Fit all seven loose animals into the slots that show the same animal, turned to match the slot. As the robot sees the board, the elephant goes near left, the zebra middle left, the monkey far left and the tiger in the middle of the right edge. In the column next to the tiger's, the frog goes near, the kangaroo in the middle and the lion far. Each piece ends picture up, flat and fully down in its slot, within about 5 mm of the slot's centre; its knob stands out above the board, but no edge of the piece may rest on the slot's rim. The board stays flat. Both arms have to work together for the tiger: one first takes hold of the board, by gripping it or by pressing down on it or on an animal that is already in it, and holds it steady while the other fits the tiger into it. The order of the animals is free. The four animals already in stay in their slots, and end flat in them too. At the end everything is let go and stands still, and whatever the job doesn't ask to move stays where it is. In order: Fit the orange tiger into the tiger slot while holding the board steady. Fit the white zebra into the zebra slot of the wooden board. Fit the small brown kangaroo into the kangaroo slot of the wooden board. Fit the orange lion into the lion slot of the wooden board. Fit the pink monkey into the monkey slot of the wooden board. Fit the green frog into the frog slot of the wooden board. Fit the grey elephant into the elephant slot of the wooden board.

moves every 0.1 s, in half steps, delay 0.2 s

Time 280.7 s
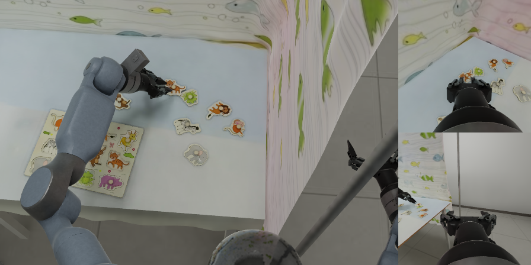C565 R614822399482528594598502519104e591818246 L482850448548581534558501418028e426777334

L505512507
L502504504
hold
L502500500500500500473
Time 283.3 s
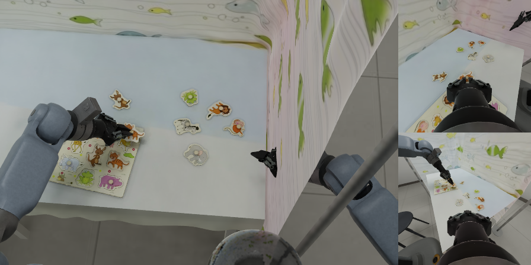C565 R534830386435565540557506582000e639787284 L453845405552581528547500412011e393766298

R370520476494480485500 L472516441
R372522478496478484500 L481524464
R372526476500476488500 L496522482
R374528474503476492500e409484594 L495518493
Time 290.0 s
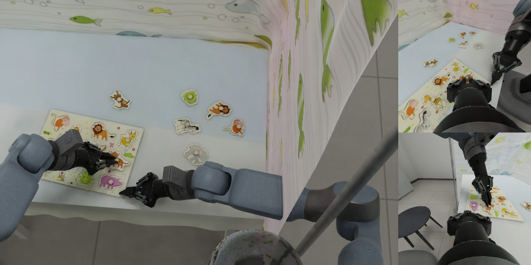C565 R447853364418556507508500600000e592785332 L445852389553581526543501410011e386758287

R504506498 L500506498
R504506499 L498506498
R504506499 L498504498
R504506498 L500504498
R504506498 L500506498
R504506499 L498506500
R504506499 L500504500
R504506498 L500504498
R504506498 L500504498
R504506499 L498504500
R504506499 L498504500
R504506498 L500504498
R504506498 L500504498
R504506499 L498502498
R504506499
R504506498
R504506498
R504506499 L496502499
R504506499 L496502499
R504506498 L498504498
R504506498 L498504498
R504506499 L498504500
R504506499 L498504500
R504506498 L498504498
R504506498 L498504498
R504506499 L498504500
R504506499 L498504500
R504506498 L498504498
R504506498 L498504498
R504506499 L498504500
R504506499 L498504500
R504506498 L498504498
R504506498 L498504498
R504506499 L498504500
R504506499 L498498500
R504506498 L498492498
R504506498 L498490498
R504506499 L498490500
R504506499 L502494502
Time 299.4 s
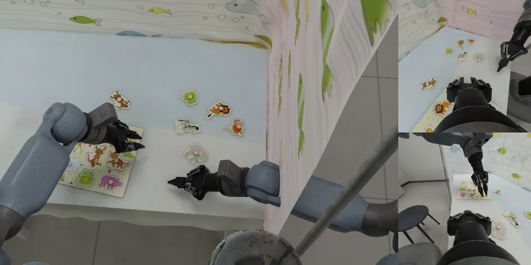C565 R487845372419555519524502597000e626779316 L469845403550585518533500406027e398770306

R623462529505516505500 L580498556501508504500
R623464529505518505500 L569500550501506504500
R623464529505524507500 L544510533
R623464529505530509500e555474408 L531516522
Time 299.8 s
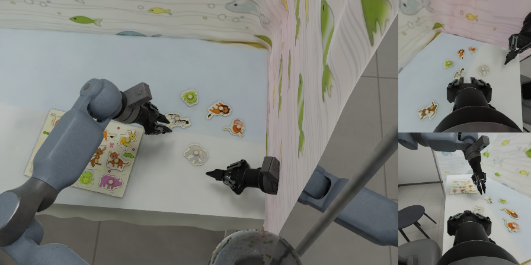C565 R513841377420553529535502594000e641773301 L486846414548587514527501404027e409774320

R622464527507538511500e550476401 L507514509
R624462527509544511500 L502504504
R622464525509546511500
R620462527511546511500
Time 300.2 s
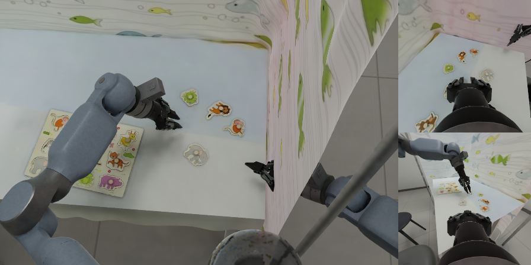C565 R537837383427548548556502583000e651767286 L490848417548587514527500404027e414776325

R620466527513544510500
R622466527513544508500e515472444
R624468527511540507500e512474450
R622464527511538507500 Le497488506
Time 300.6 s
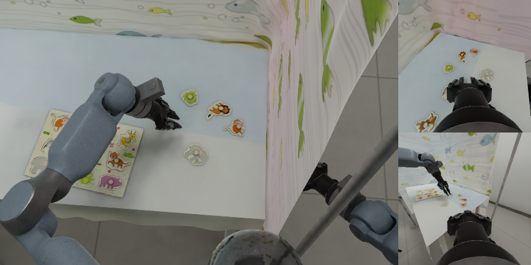C565 R564833389445540573580501560000e657759272 L490848417548587514527500404027e414775325

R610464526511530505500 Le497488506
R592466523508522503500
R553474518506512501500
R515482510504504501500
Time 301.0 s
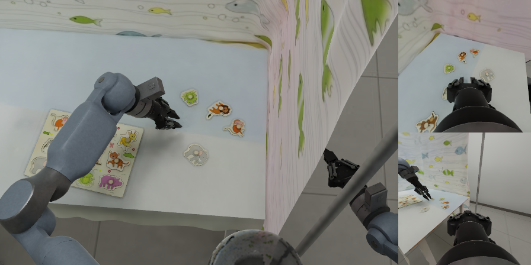C565 R588829393463534587592502538000e659754265 L490847417548587514527501404027e413774325

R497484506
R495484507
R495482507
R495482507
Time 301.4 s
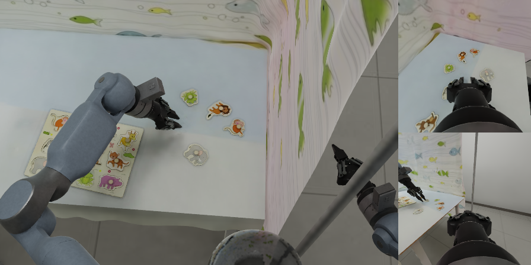C565 R593828394467534588594502535000e659752264 L490848417548587514527501404027e413774325

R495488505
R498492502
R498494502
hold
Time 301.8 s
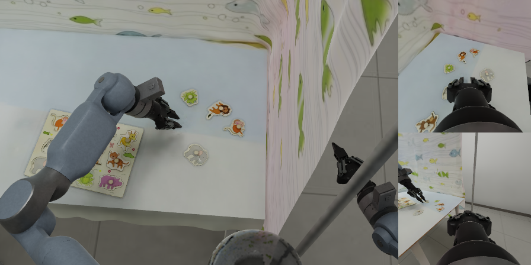C565 R592826395467532588594502535000e659752264 L490848417548587514527501404027e413774325

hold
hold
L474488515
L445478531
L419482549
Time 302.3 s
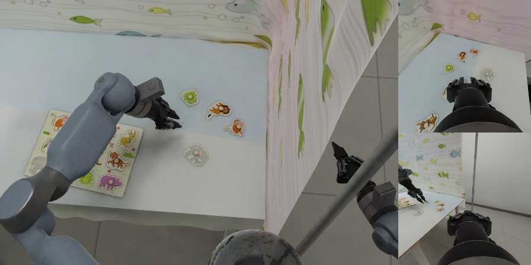C565 R592826395466532589594502535000e659752264 L489847417548586514527500404027e413774326

L412496551
L422516550
L436526548
L465522527
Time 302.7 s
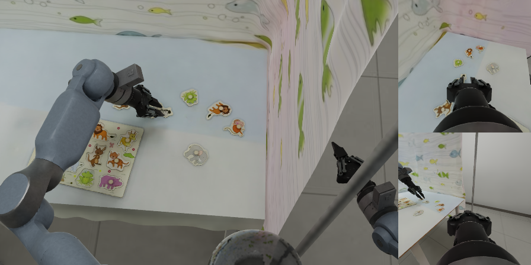C565 R592826395466532589594502535000e659752264 L473845427548586514526501404027e414770329

L483510510
hold
hold
hold
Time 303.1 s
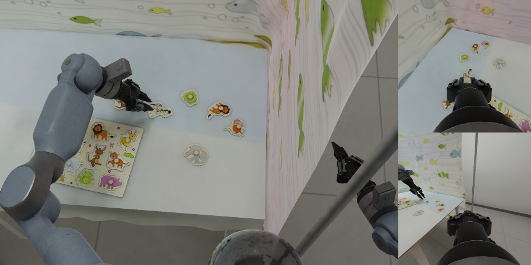C565 R592826395466532589594502535000e659752264 L469847431548586515528501404027e417769332

hold
L512514500
L521528505
L525534505
L521532503
L510522503
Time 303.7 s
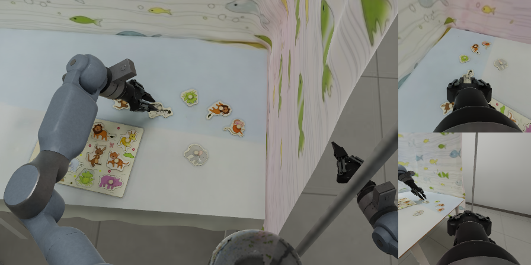C565 R592826395466532589594502535000e659752264 L472850432548586514527501404027e419770333

L506514501
L500506500
hold
L500502500498500500473
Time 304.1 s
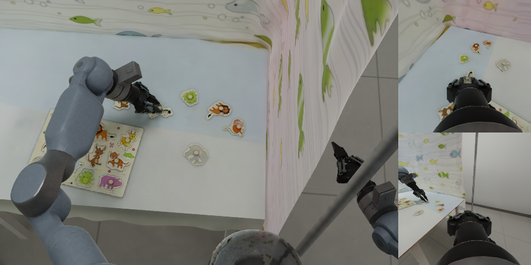C565 R592826395466532589594502535000e659752264 L474854432548586514527501404027e421772334

L500502500498500500473
L500502500500500502483
L500500500500500500490
L500500498500502500490
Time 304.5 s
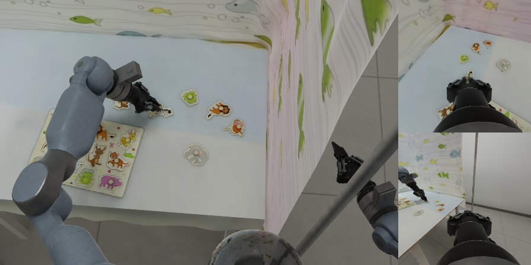C565 R592826395466532589594502535000e659752264 L474854432548587514527500404011e422772334

L500500498500500500490
hold
hold
hold
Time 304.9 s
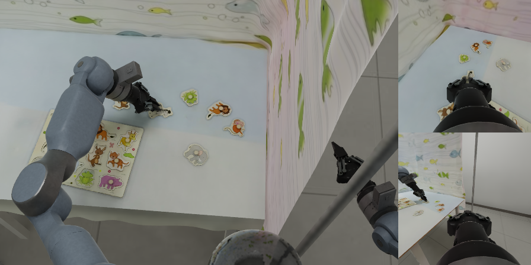C565 R592826395466532589594502535000e659752264 L474854432548587514527500404011e421772334

hold
L500488500
L500474500
L481454494500488500490
L462442489502478500490
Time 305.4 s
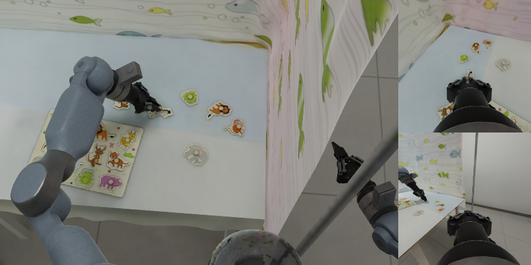C565 R592826395466532589594502535000e659752264 L474853432547587514527500404011e420771333

L424460471502470500490
L404484458500464500490
L389500450500462500490
L391498451500464500490
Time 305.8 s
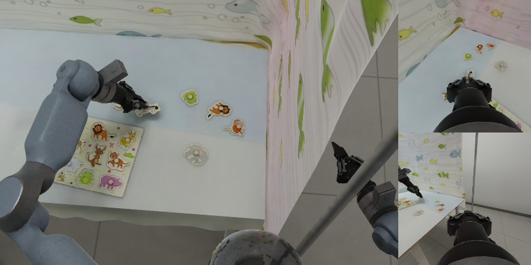C565 R592826395466532589594502535000e659752264 L462845428544587523545500411011e409769323

L393500451500464500490
L391498453500462500490
L387502450500462500490
L389500452500462500490
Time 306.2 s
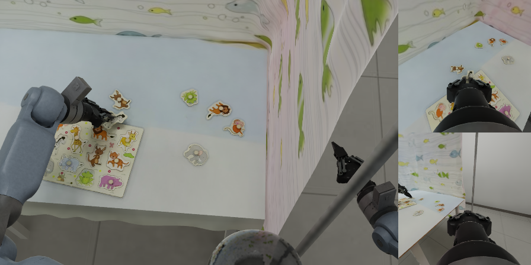C565 R592826395466532589594502535000e659752264 L438845419536587534569500427011e396767305

L387502450498462502490
L385502450498462502490
L400506456500466502490
L415510462500472502490
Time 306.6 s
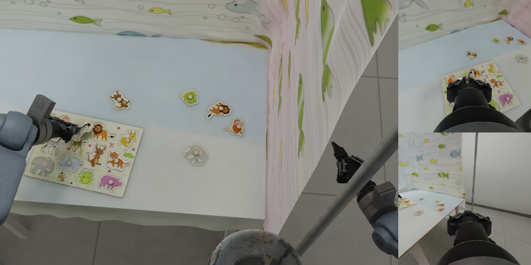C565 R592826395466532589594502535000e659752264 L414844410525587543587500450011e387759290

L448520474498482500490
L466528484498490500490
L487524494
L494518497e499494504
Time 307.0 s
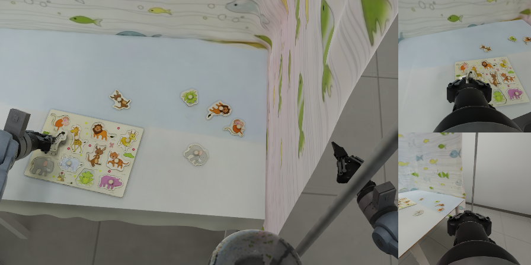C565 R592826395466532589594502535000e659752264 L399847403517587547594501466011e384751282

L500510500e499492506
L496502501
L494496503
L496498502
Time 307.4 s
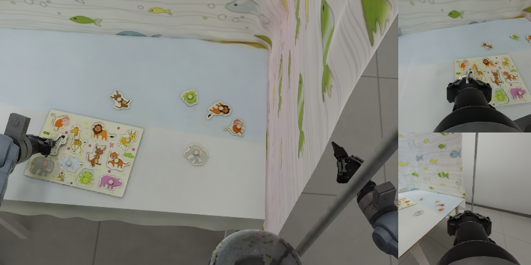C565 R592826395466532589594502535000e659752264 L398850403517587547594500467011e384751283

hold
hold
hold
hold
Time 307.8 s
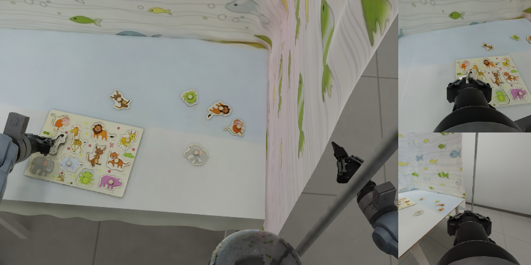C565 R592826395466532589594502535000e659752264 L398850403516587547594500467011e384751283

L500508500
L500514500
L500514500
L500510500
L500506498
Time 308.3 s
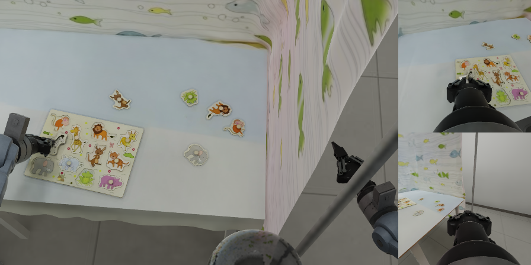C565 R592826395466532589594502535000e659752264 L398851403516587547594500467011e384752283

hold
hold
hold
hold
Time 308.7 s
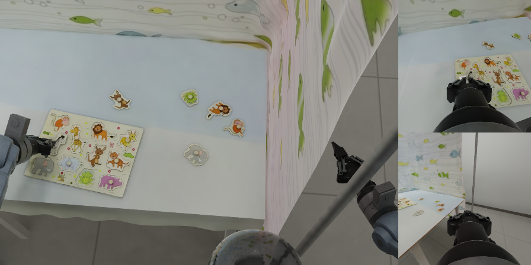C565 R592826395466532589594502535000e659752264 L398852403516587547594500467011e384752283

L500502500
L500504500
L500504502
L502504502
L502502500
L499500496
L498500498e498484502
L498500500e499486504
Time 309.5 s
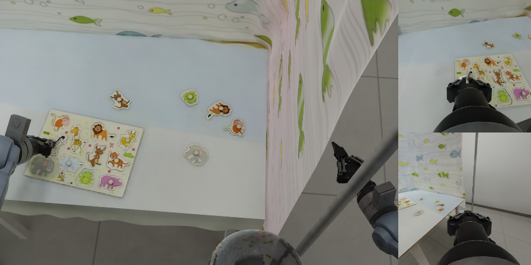C565 R592826395466532589594502535000e659752264 L398853403516587547594500467011e384752284

L499500504
L500502502
hold
hold
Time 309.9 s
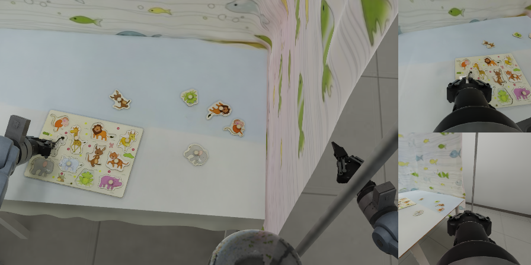C565 R592826395466532589594502535000e659752264 L397853403516587547594500467011e384751284

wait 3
L502504500
L502502500500498500517
L502498500500498500517
L502496498500500500514
L504492499500502500505
L500478500
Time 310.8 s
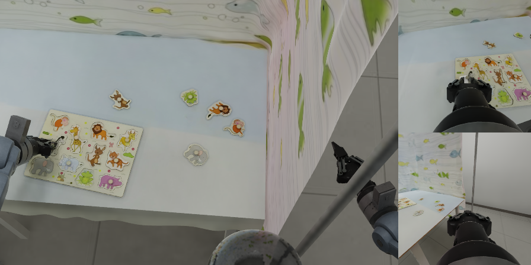C565 R592826395466532589594502535000e659752264 L397853403515587547595501468024e384751284

L500464500
L523454521502506500500
L549456536502512500500
L580472556502516498500e514530545
